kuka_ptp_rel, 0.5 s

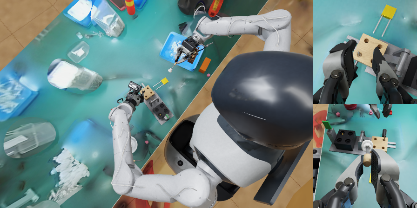R joints 6 -20 -27 -87 -50 -54 -36, 392 -207 275, 7 95 -32, 100 -8 -1, 10. L joints 30 -54 -12 -75 42 -36 -9, 464 32 159, 17 -81 -56, -98 -21 1, 21. Camera 215 203 1179, 12 -16 -98, -77 -63 1

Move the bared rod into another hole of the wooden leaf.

R: PTP_REL {A1 45.22, A2 0.13, A3 -46.94, A4 1.78, A5 1.62, A6 -2.31, A7 9.91}
R: GRIP(0.0)
L: PTP_REL {A1 -7.29, A2 -16.84, A3 5.76, A4 12.01, A5 -7.69, A6 7.50, A7 -30.95}
L: GRIP(19.7)
